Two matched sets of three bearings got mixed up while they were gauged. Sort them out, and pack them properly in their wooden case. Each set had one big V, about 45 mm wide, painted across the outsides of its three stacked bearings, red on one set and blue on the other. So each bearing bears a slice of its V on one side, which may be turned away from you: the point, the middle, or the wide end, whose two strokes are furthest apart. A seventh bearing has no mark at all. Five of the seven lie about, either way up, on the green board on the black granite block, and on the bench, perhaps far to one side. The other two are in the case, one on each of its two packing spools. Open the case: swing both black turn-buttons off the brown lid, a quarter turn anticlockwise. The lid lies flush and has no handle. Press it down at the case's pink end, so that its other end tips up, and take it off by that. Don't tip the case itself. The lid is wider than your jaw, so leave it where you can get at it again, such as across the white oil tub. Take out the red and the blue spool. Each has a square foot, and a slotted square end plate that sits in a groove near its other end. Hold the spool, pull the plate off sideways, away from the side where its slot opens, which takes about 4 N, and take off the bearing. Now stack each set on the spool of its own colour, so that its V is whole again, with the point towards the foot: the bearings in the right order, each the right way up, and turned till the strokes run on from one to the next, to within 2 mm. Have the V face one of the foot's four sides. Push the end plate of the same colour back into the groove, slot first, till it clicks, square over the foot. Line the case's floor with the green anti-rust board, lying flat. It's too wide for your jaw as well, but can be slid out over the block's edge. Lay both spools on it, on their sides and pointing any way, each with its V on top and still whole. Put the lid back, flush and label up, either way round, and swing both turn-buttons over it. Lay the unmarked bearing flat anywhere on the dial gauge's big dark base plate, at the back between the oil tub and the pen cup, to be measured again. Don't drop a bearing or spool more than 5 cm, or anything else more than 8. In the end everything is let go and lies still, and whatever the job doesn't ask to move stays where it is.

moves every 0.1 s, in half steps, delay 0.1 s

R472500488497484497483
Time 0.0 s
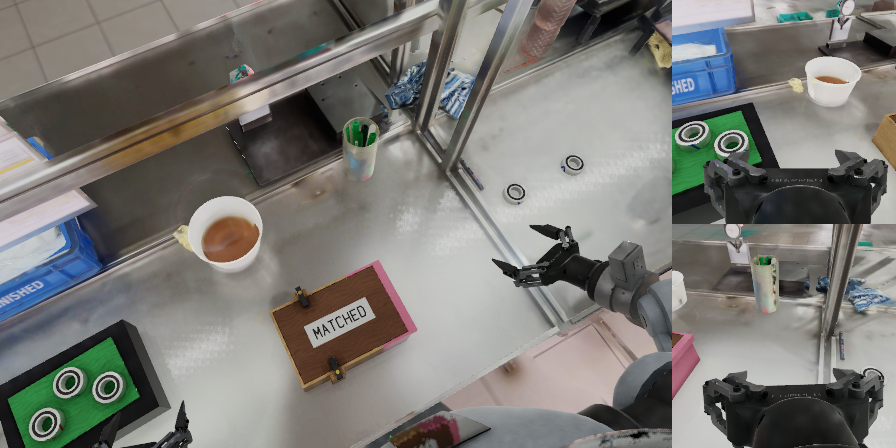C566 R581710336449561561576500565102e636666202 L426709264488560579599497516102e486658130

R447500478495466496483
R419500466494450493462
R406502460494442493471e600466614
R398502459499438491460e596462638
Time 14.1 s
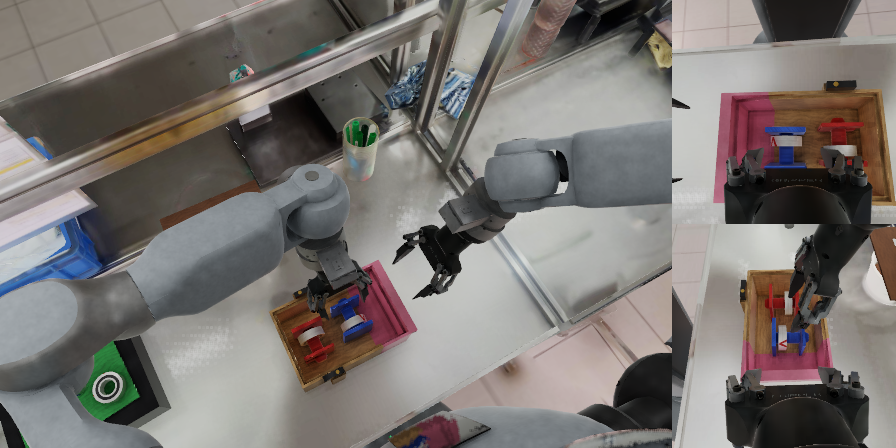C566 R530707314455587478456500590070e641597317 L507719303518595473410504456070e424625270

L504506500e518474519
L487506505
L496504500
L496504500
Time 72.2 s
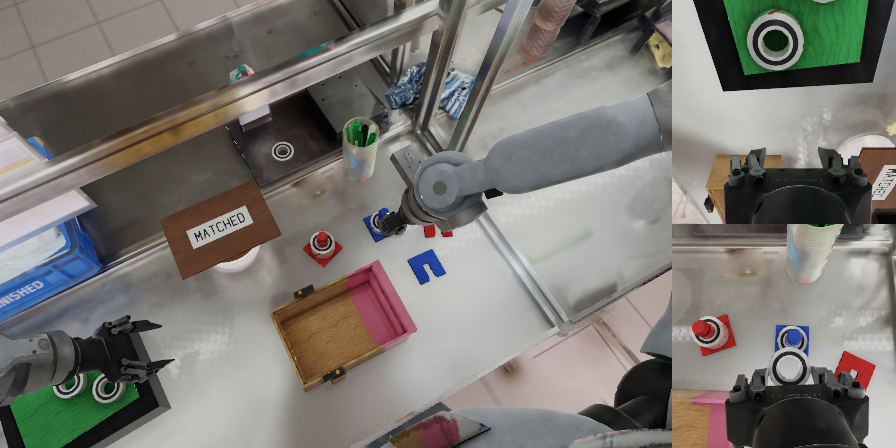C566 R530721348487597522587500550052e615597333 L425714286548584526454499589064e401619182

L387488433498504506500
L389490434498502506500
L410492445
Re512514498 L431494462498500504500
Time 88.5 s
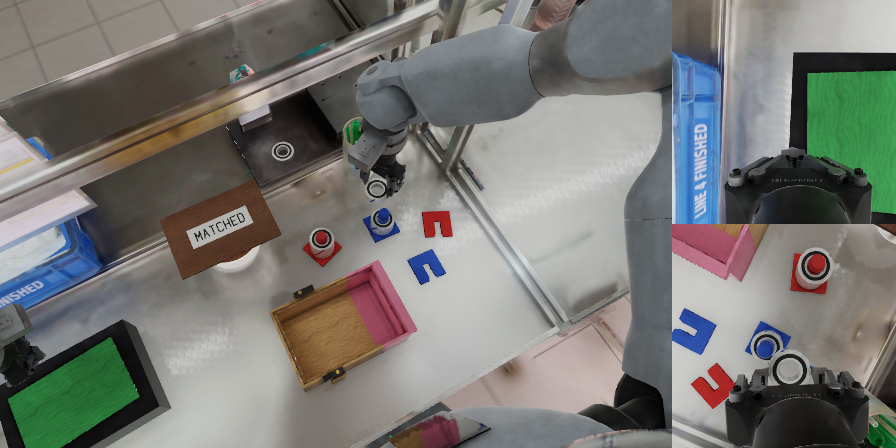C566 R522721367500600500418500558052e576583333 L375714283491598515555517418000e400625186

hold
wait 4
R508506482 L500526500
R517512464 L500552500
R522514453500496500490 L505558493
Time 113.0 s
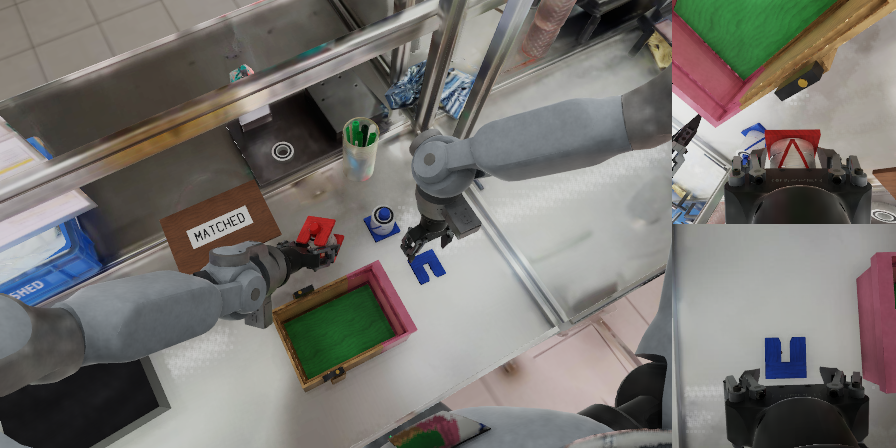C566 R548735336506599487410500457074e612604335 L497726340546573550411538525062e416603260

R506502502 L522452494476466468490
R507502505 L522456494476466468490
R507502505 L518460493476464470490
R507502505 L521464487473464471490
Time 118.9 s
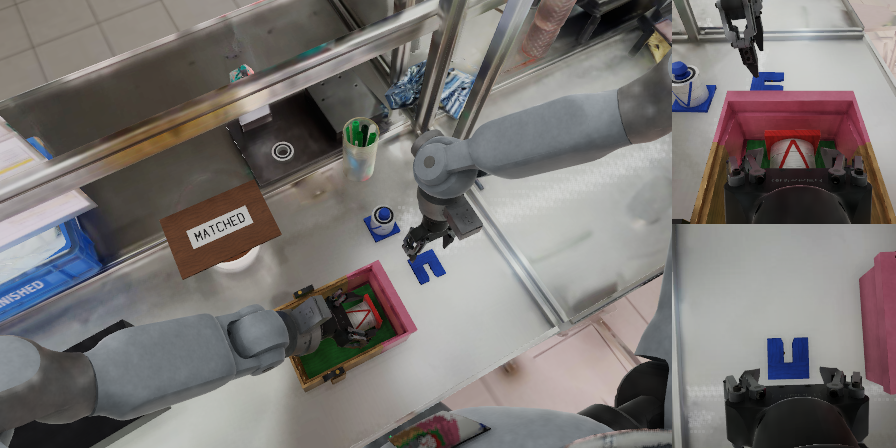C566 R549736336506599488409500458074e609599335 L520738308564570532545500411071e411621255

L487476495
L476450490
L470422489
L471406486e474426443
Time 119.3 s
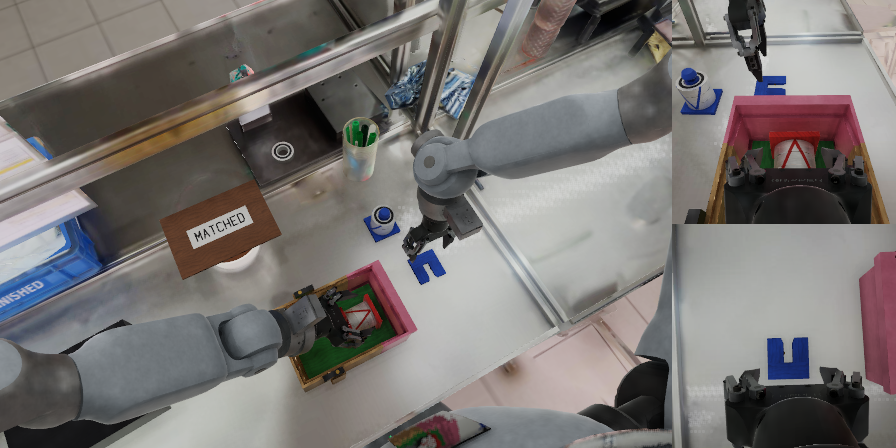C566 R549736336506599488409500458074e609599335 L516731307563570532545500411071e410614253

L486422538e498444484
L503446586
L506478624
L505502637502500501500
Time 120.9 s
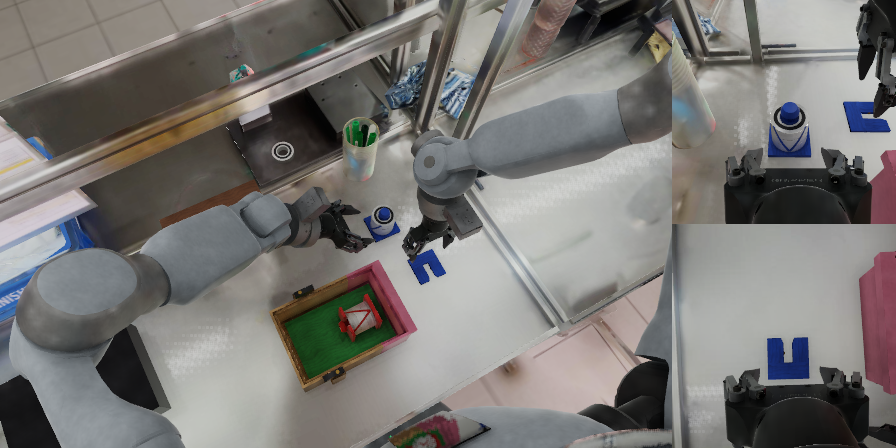C566 R549736336506599488409500458074e609599335 L519737355564570530543500410071e432622277

hold
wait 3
R501518498 L516514509
R502538496 L532528516
R505548493 L541538515
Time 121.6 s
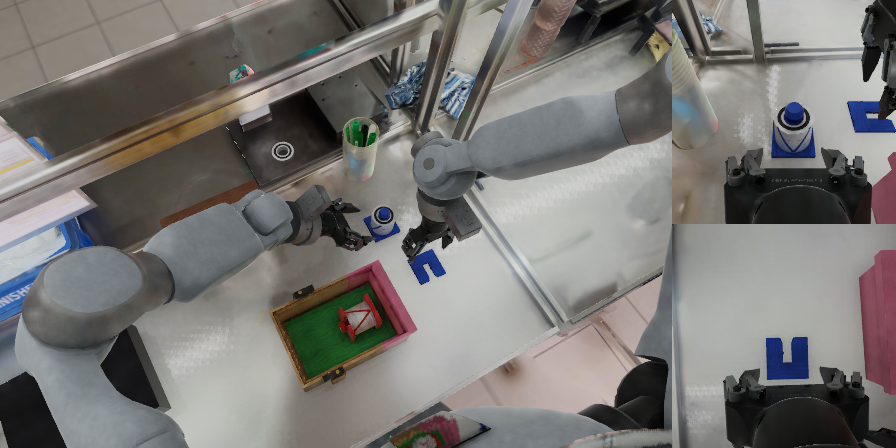C566 R549738336506599488409500458074e608601336 L521738356564571530543500410071e433623278

R507546494 L535536519500502500500
R506536496 L527530518
R505526498 L522522516
R502514501500500500471 L510512506501498498474
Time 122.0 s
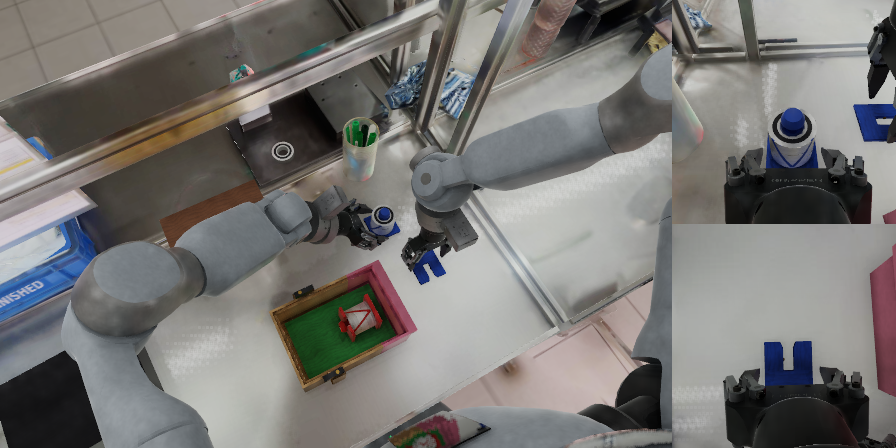C566 R549745335506599487409500458074e606605337 L528745359564571529542500409071e440629282

R502508501500500500471 L504504502501500498474e510494506
R501504503500500500480 L500500500500500500482e508490506
R501502503500500500485 L500502500501500503485
R501502503500500500485 L500502500500500500485
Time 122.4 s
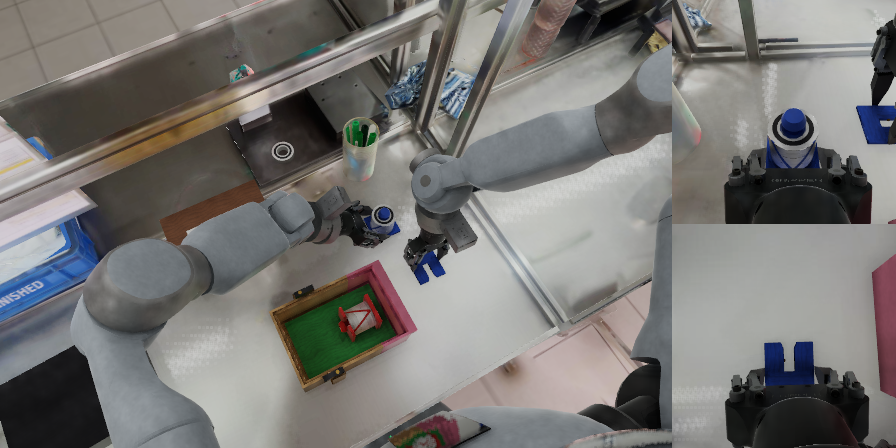C566 R549746335506599487409500458061e606606337 L529746360564571530542500409062e442629283

R502502501500500500485 L500500500500500500485
R500476504501506498490
R501450509503510499490
R494454530506534502490
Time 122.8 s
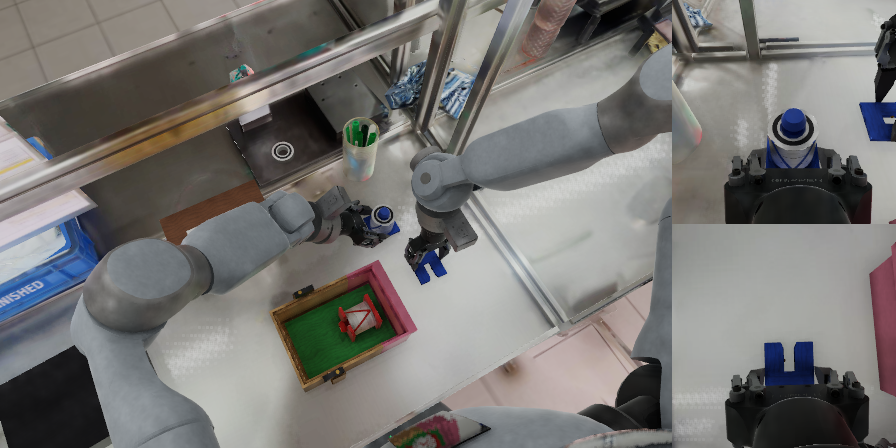C566 R550744335506599487408501460061e607605337 L528746360564571530543500409062e442629283

R492470544506556502490
R497478553504562500490
R496476557504562500490e534514491
R496476557504564500490e540520488
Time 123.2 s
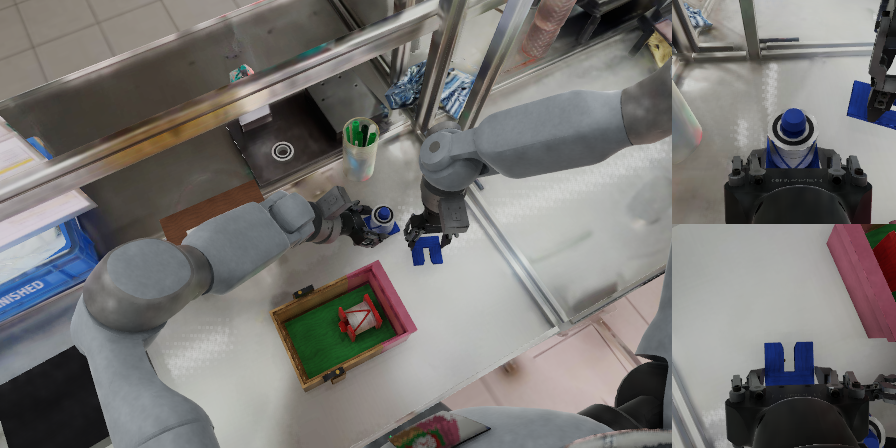C566 R548737343501599488400501498061e612602335 L528746360564571530543500410062e442629283

R496478550504564502490
R496478550501564503490
R496478550501564503490 Le507492505
R496480555501564503490 Le507492505
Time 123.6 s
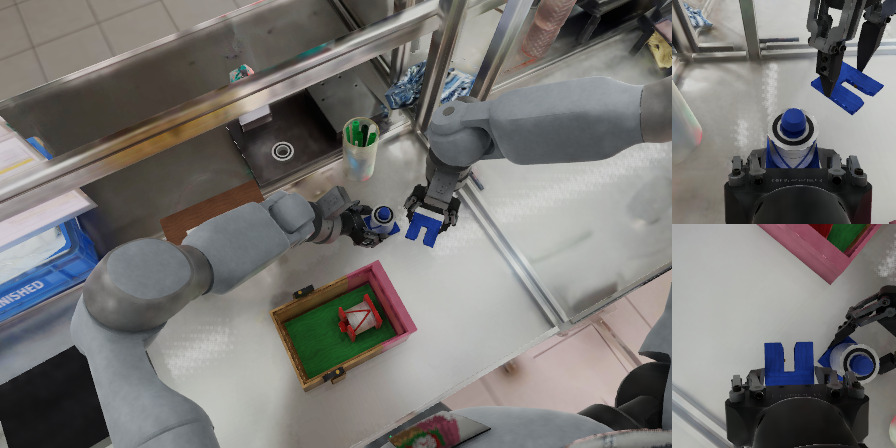C566 R547732352495599491410500544061e618605333 L528746360564571530543500410062e442629283

R494482552499562502490e522526494
R492490551497562501490e516534498
R483498545496562505490
R485506535498548504490
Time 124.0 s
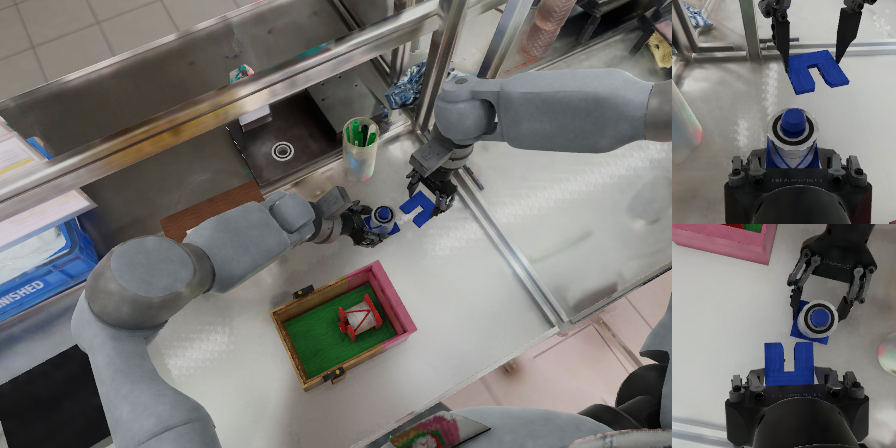C566 R545729362490599493440500580061e621609332 L528746360564571530543500410062e443628284

R487510525499536502490
R494508510497518501490
R498504506
hold
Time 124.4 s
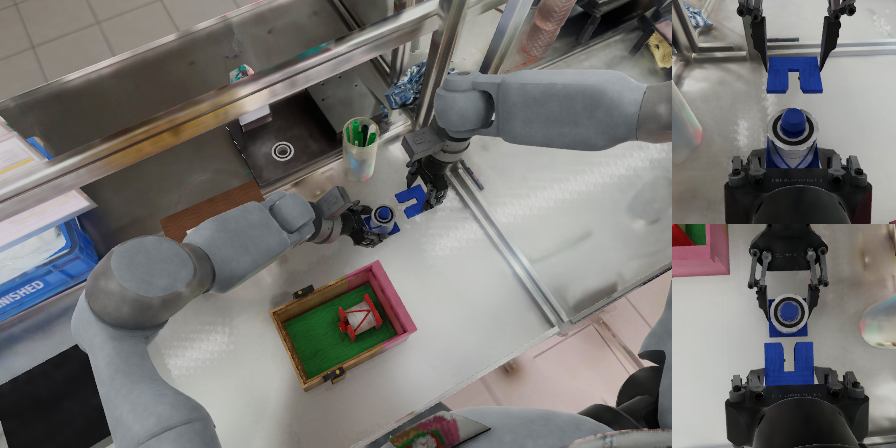C566 R543730366488599494458500591061e621612333 L528746360564571530543500410062e443628284

hold
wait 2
R485508494
R472514490
R469510487
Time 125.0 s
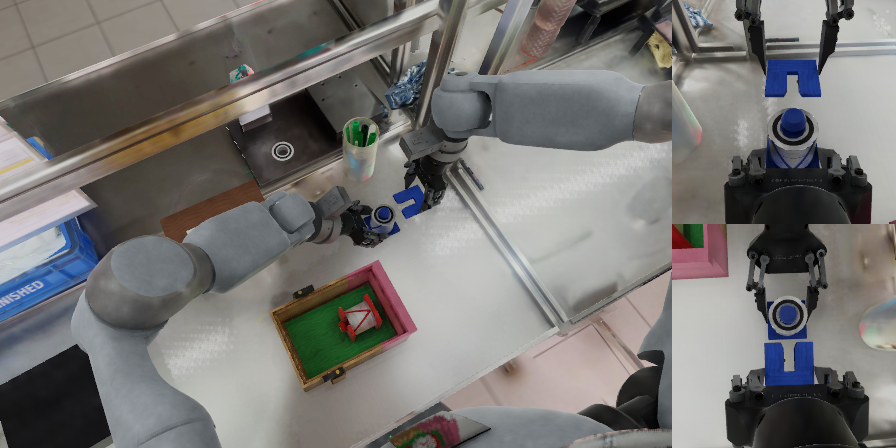C566 R541731366487599494458500591061e620612333 L528746360564571530543500410062e443628284

R472504488
R471500488
R464500483
R457500478 L503504499
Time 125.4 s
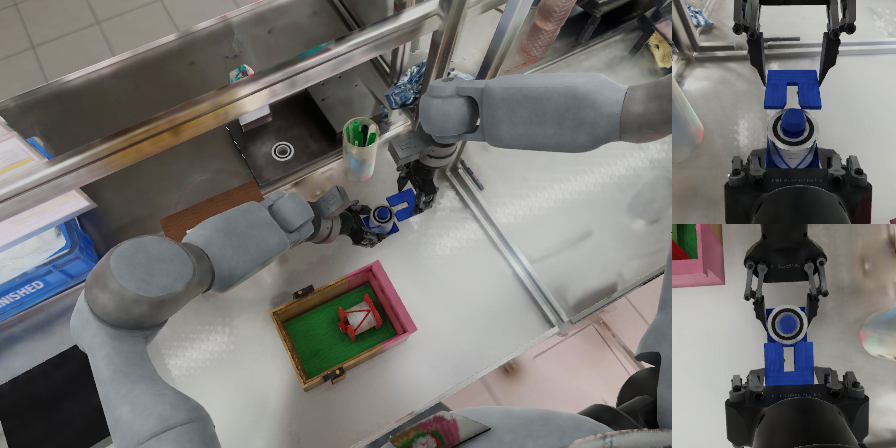C566 R538732365489599495460500591061e616613335 L528746360564571530543500410062e443628284

R451498473498494504490 L507506499
R460498477e470488509 L505506498
R471500486e475486507 L503506497
R470500483 L503506497
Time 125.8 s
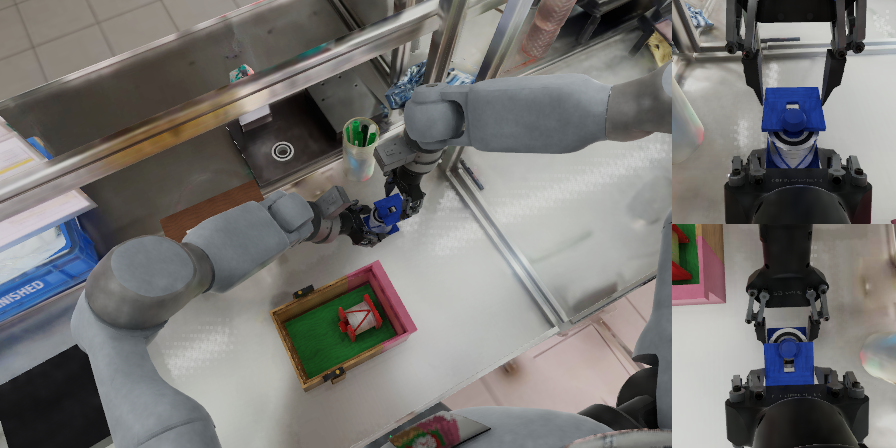C566 R531732362488599494458500591061e612613336 L528746360564571530543500410062e443628284

R467500480 L503506497
R465502479 L503506497
R464502478 L503506497
R476502485e481490505 L503506497
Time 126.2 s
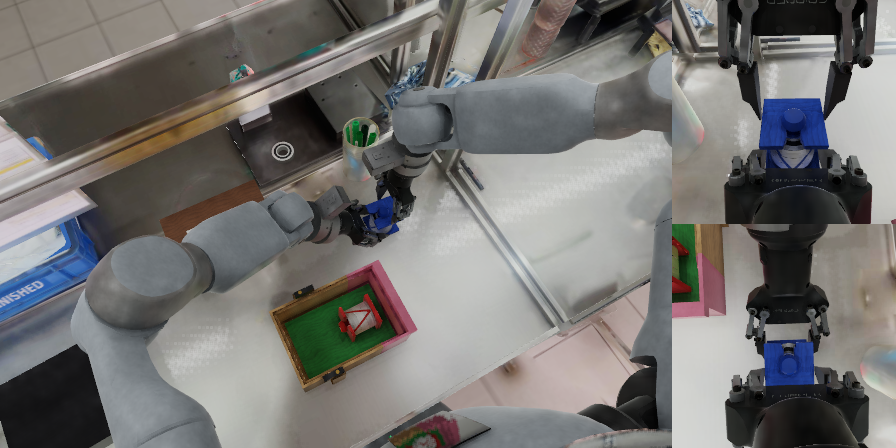C566 R527732360489599495459500591061e608612337 L528746360564571530543500410062e443628284

R478502486e486490503 L503506497
R489502491498496506490 L503502497
R505500498 L503500497
R505500498 L503500497
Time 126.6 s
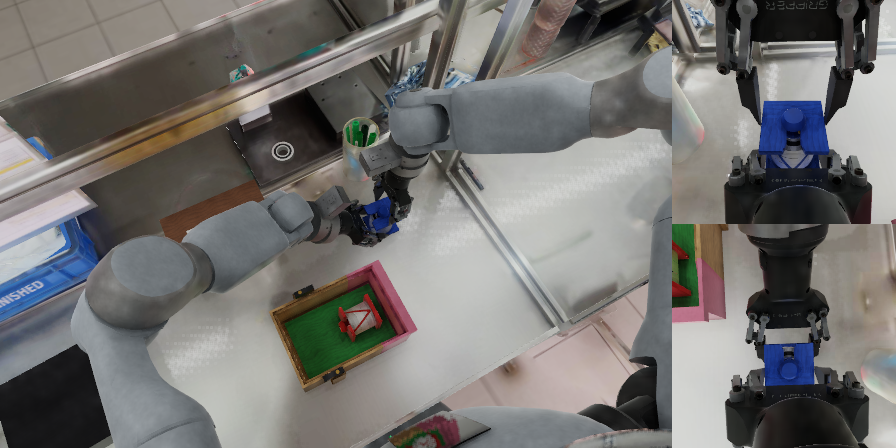C566 R526732360488599494458500591061e607611338 L528746360564571530543500410062e443628284

R503502497e496488500 L503500497
Re496488500 L503500497
L503500497
L503500497
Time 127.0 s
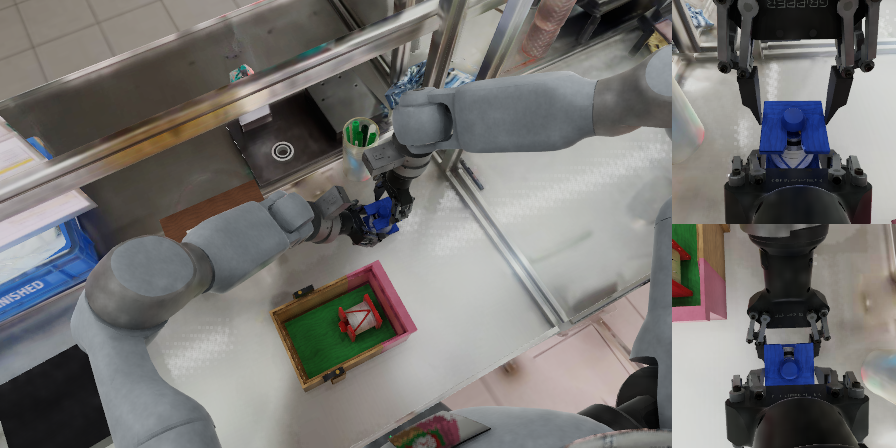C566 R526732359487599494458500591061e607610338 L528746360564571530543500410062e443628284

L503500497
L503500497
hold
R501500498501498498514
R501500498501500498514
R500500500500500500511
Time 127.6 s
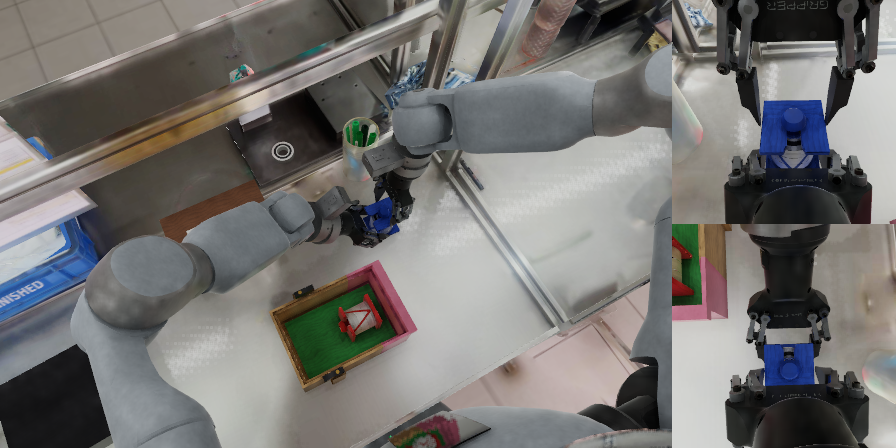C566 R526732359488599494458501591067e607610338 L528746360564571530543500410062e443628284

R498498504
R498498504e497490501
R500498504e497490501
R514472513
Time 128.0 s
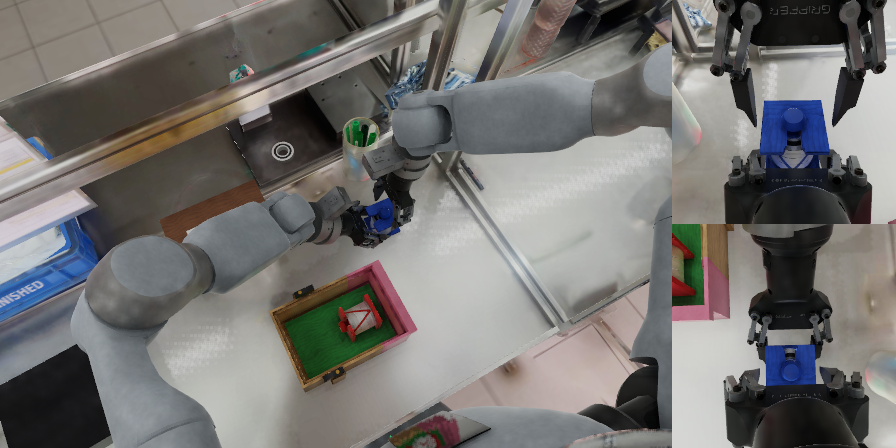C566 R526733358488599493457501590074e607609337 L529746360564571530543500410062e443628284

R527446518
R533430499500500506486
R534428471497500512486
R524450428492500518461 L499478502
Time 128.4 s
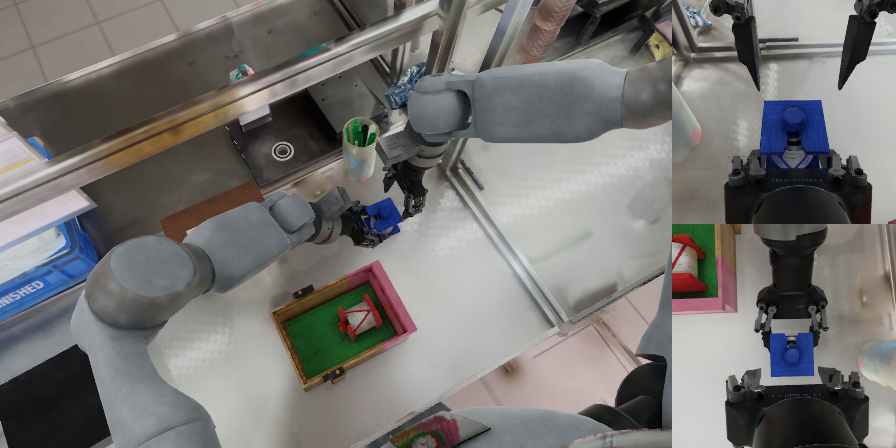C566 R532723358485599492457501590067e615604334 L529746360564571530543500410062e443627284

R512468399490498524468 L499456502
R507476381487498525460 L488438497516514504490
R506474383487498525471 L480434491528528510490
R506474388488498523474 L470448479532534516490
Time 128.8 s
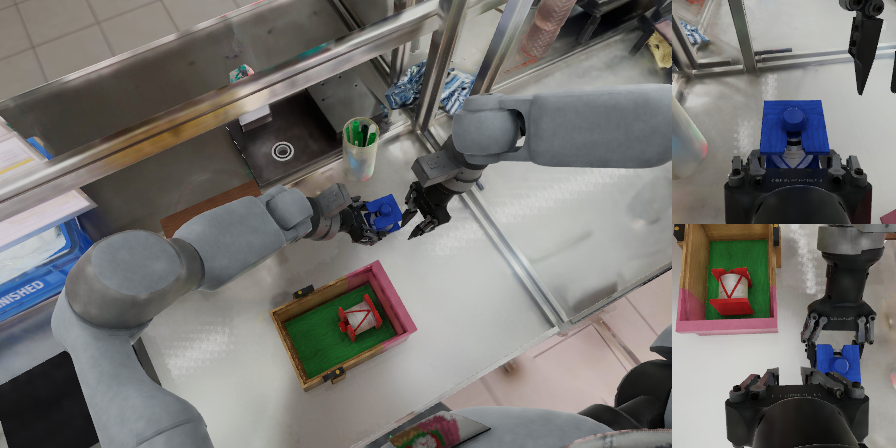C566 R535716338470594485456500590020e633605324 L527738358564571530535507407062e440621283

R506476392488500523487 L468458473536538517490
R503480415492500518500 L469462470536540517490e471454477
R506486435494500515500 L467464469536540517490e466460473
R501490468497498507500 L473458471538538514490
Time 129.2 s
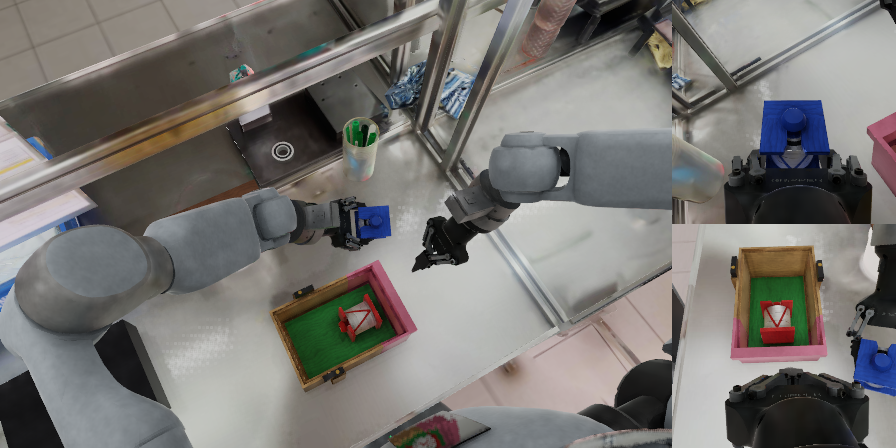C566 R536712319457588479456500590000e647609314 L520731353563572530504535406062e435610279

R500496494 L475458472538540514490
R498498504 L471464466536540517490
R500498506 L471464466536538517490e469464465
R500498506 L474464463537540516490e464470461
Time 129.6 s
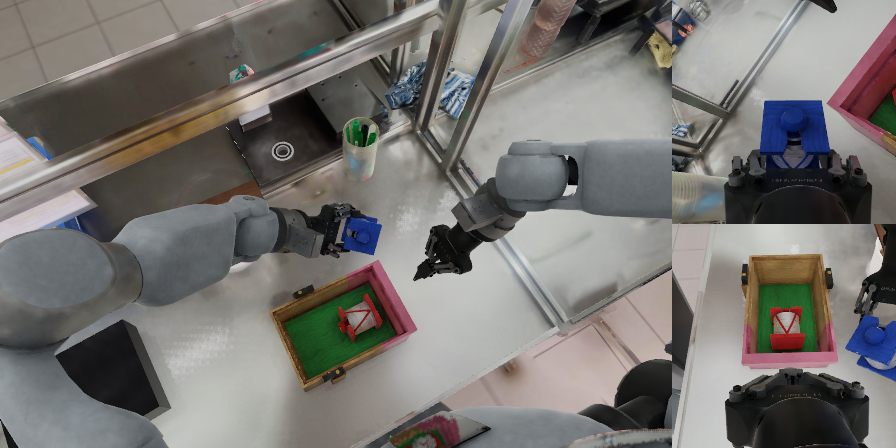C566 R536712316456587477455501589000e649610312 L514724346563571530471557423062e431600274

R500498504 L478464465536538513490
R500498506 L479464463535538515490
R500498506 L476468459537540516490
R500498506 L478470458537540516490
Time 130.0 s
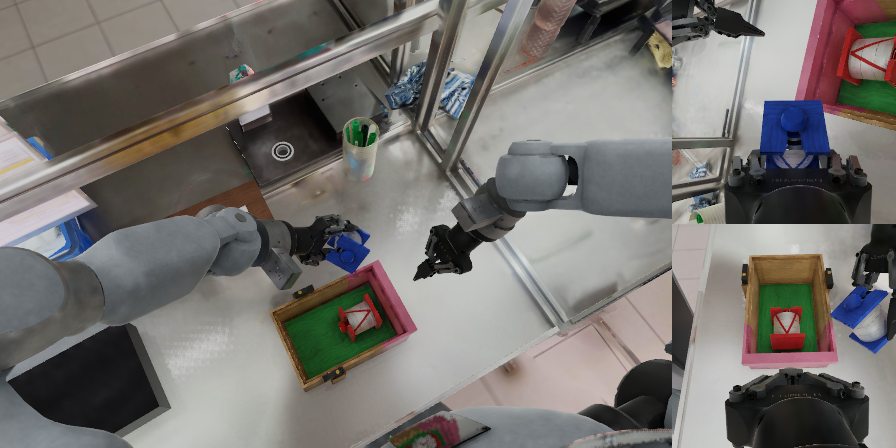C566 R536712316456587477455501589000e649610312 L508718338563571530444569454062e425594267

R500498506 L478470458537538516490
R500498506 L481470457537538516490
R498498504 L481472453537538516490
L483476452537540516490e477478458
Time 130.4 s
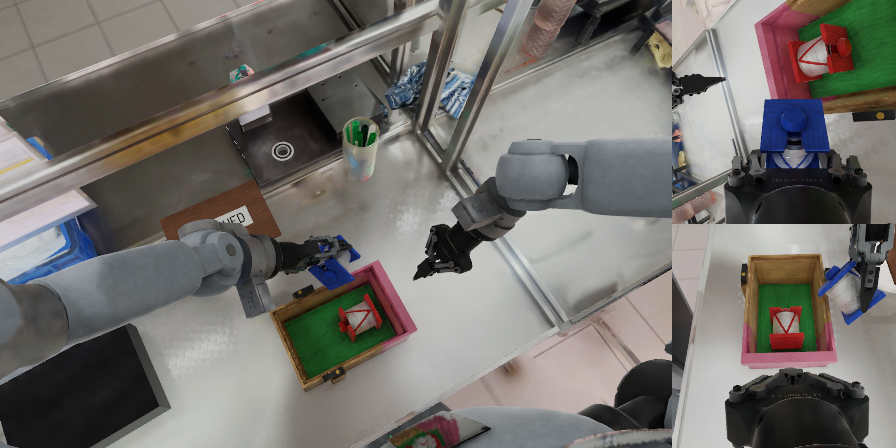C566 R536712316456587477455501589000e649610312 L503714329563571531427568493062e422587260

L484478450535540515490e477480456
L488478451535538515490
L489478450537540516490
L492482447537540516490
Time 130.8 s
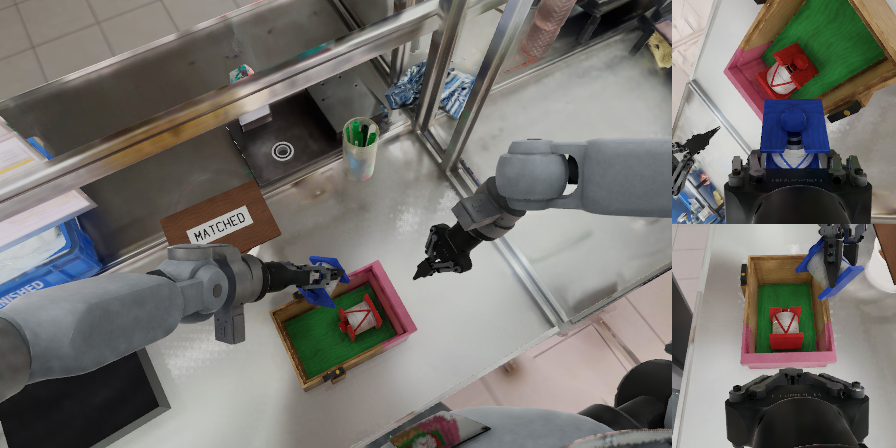C566 R536712316456587477455500589000e649610312 L499711319563571531423554534062e418582253

L492486447535540515490
L495490444535540515490
L497494445537538516490
L504502445534538517490
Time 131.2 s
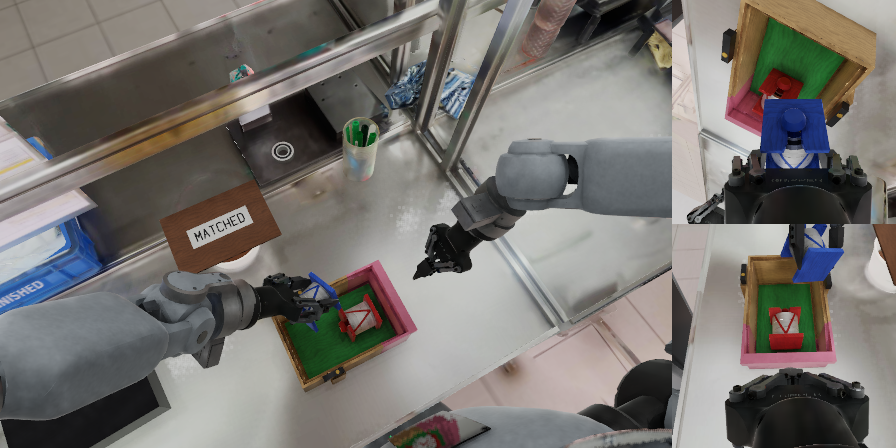C566 R536712316456587477455500589000e649610312 L497709309563571531433530568062e418578248

Re497488501 L510508446534540517490
Re497488501 L514512461529534512490e502502505
L517514470524526510490e499512508
L511508485513514505490
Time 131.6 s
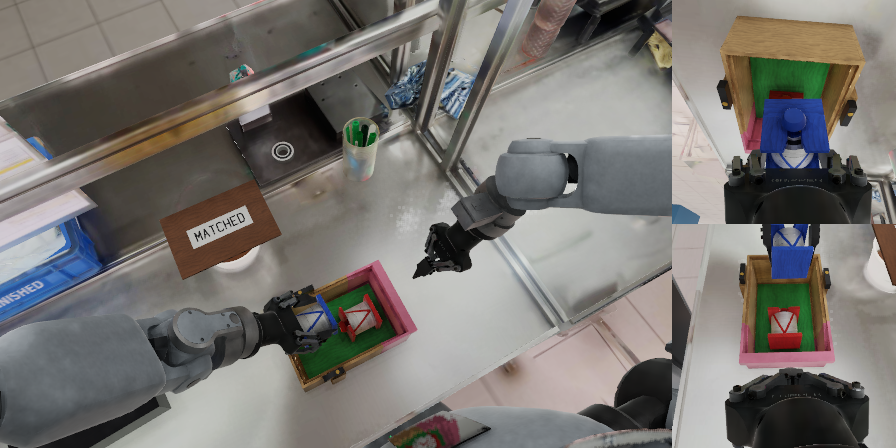C566 R536712317456587478455500589000e648609312 L498712300563571532452503588062e419576248

L506500492
L503496499
L503496499
L502496501
hold
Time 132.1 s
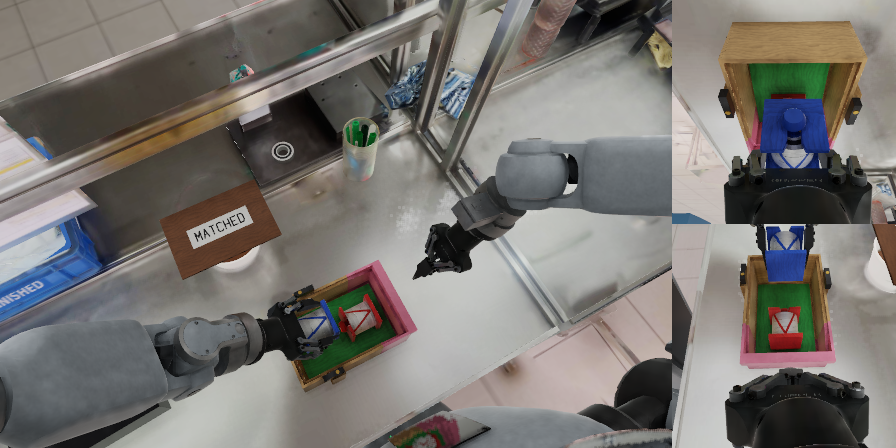C566 R536712316456587478455500589000e648609312 L499713298563571531456500590062e419578249

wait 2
L502524501
L500550500
L498572499
L498578506e483578530
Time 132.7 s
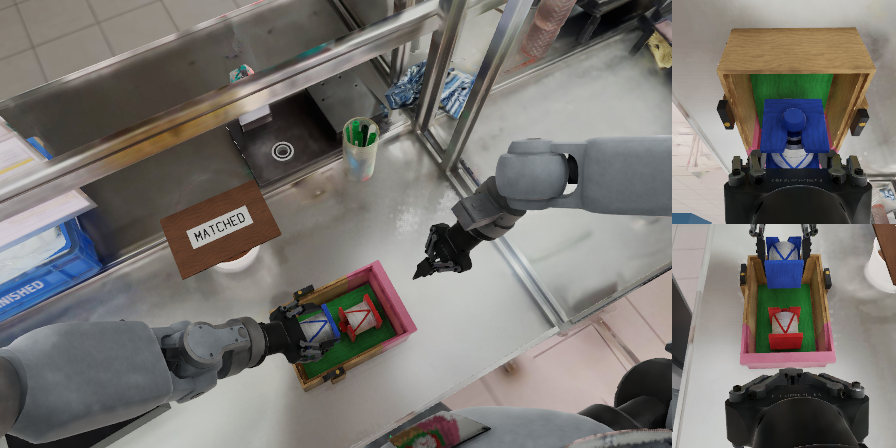C566 R536712316456587478455500589000e648609312 L500719298563571531456500590062e418583253

L498578504e482582523
L496576505
L498556506
L500536506
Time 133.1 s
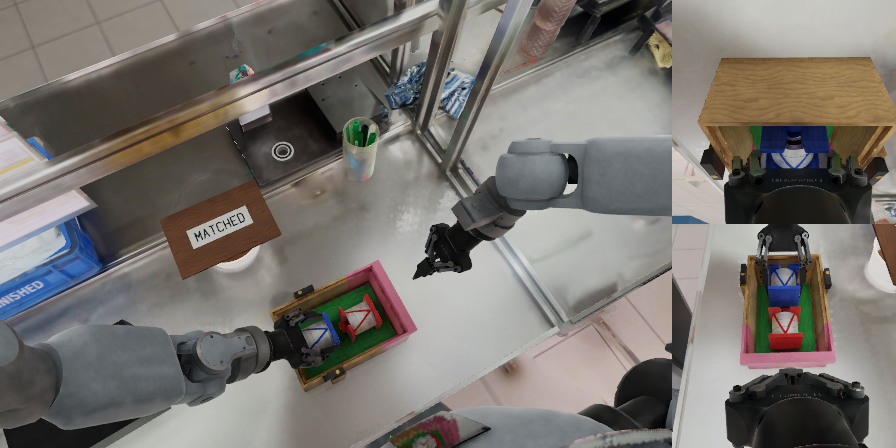C566 R536712316456587478455500589000e648609312 L499734298563571531456501590062e416597258

L501514507e493522497
L500504504e490512492
hold
hold
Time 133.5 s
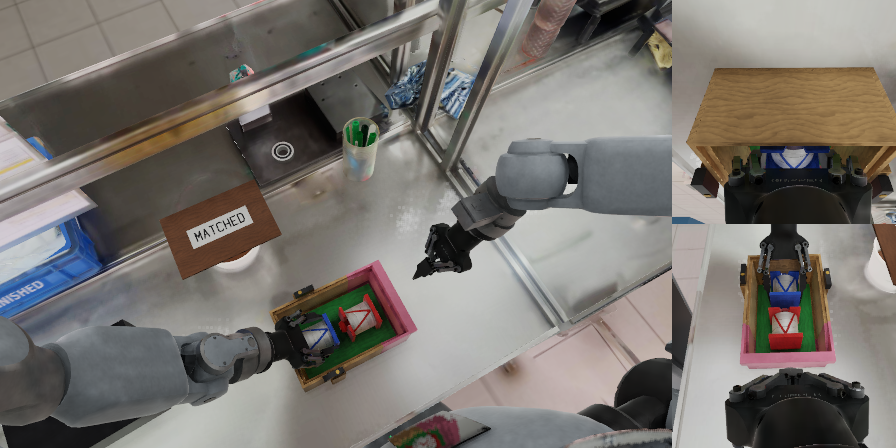C566 R536712316456587478455500589000e648609312 L499737298563571531456500590062e415601259

hold
hold
L500500500500500500514
L500500500500500500509
L498500499500500500506
